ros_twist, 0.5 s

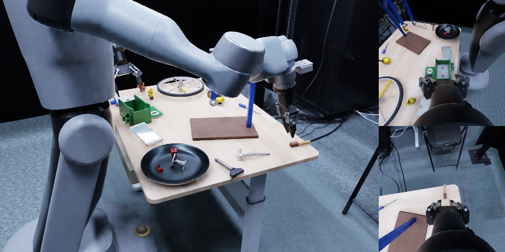R 650 -146 57, 26 -4 -96, -15 -99 0, 32. L 207 287 101, 11 -49 -86, -98 -21 0, 95. Camera -24 -905 628, 33 81 -49, 93 -38 -1

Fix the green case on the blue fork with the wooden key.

right_twist: {linear: {x: 0.015, y: -0.007, z: -0.041}, angular: {x: 0.01, y: 0.02, z: 0.03}}
right_gripper: {position: 0.032}
left_twist: {linear: {x: 0.007, y: -0.023, z: -0.040}, angular: {x: 0.00, y: 0.00, z: 0.00}}
left_gripper: {position: 0.094}
